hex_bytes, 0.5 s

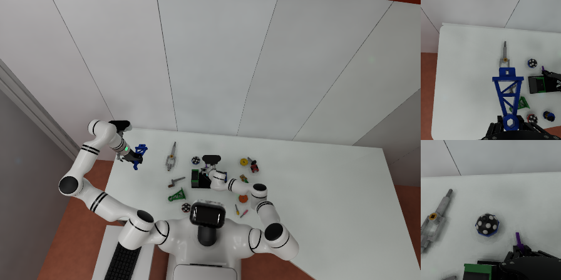R 14 1387 619, -16 83 54, 99 15 7, 11. L -318 1077 516, 15 98 9, 99 -15 -7, 28. Camera 1423, 2 86 51, 100 -3 0

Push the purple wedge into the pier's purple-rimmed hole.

7FC800807800800800FFF800800800800800800FFF
